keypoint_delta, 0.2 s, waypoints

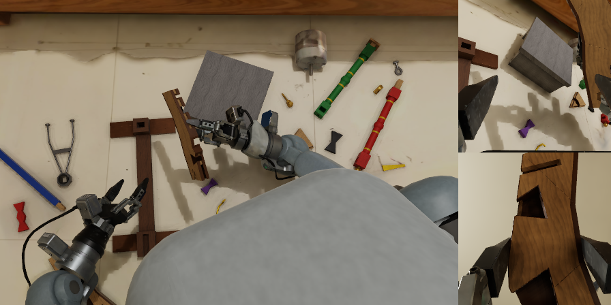R -102 909 266, -90 -41 12, -42 91 1, 63. L -221 929 138, 38 42 83, 78 -62 -5, 88. Camera 1203, 0 98 22, 100 0 0

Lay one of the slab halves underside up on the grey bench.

R500500500483537500517462500 L518502514505477495530490502
